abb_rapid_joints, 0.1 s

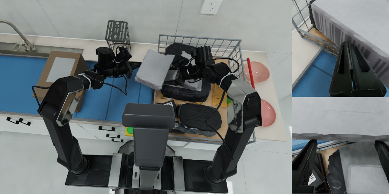R joints 22 107 -94 31 35 -39, 383 -81 246, 22 76 -61, 95 -30 -3, 72. L joints -24 105 -70 -19 -34 18, 422 59 267, 46 -83 -32, -87 -49 -1, 0. Camera -41 2 936, 41 3 -91, 6 -100 0
T_ROB_R: MoveAbsJ [22.2,107.1,-94.2,31.0,34.7,-38.6], vmax, fine, tool0;
T_ROB_R: g_MoveTo 72.3;
T_ROB_L: MoveAbsJ [-24.0,105.0,-70.3,-18.6,-33.8,18.4], vmax, fine, tool0;
T_ROB_L: g_MoveTo 0.0;

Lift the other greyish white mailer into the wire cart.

T_ROB_R: MoveAbsJ [13.1,105.1,-99.5,37.3,43.4,-44.4], vmax, fine, tool0;
T_ROB_R: g_MoveTo 72.8;
T_ROB_L: MoveAbsJ [-32.5,112.1,-84.8,-13.8,-31.8,15.8], vmax, fine, tool0;
